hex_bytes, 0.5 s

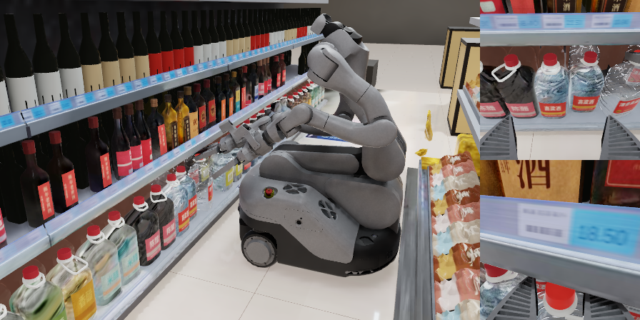R -190 644 1827, -91 42 4, 4 0 100, 64. L -70 606 1538, -70 65 29, 39 0 92, 119. Camera 905, 0 34 94, 100 0 0

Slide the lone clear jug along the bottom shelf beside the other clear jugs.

8078027278017F0802732800800800800800800010
